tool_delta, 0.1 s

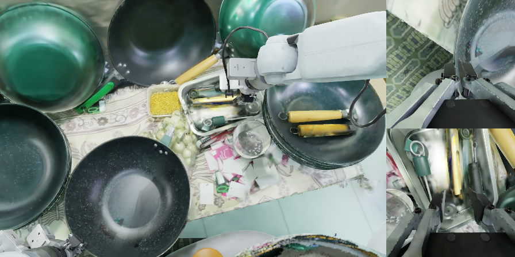R 120 852 447, -21 95 23, -1 -24 97, 38. L -270 857 29, 9 97 22, 64 -23 74, 7. Camera 939, 0 93 37, 100 0 0

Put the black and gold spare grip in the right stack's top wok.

R501501505500501500499 L500500500500500500493
